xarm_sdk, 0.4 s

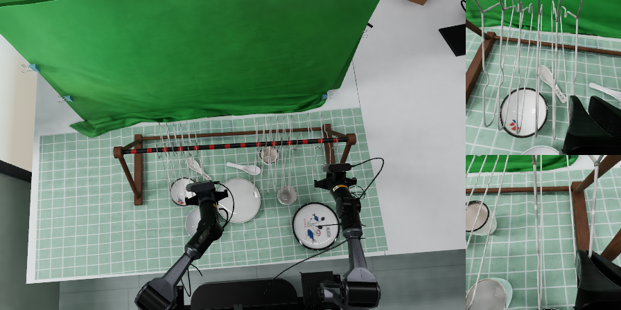R 415 -326 167, 63 0 -78, 0 -100 1, 2. L 395 125 198, 71 10 -69, 14 -99 0, 15. Camera 165 41 1524, 24 -2 -97, -7 -100 0
right.set_servo_cartesian([415.1, -326.4, 167.4, 179.6, -38.9, 0.2])
right.set_gripper_position(20)
left.set_servo_cartesian([394.5, 125.0, 197.7, -179.7, -46.1, 7.6])
left.set_gripper_position(130)

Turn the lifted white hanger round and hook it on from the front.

right.set_servo_cartesian([417.0, -326.6, 169.6, 179.1, -39.5, 0.9])
right.set_gripper_position(0)
left.set_servo_cartesian([394.4, 124.8, 197.8, -179.7, -46.1, 7.7])
left.set_gripper_position(124)
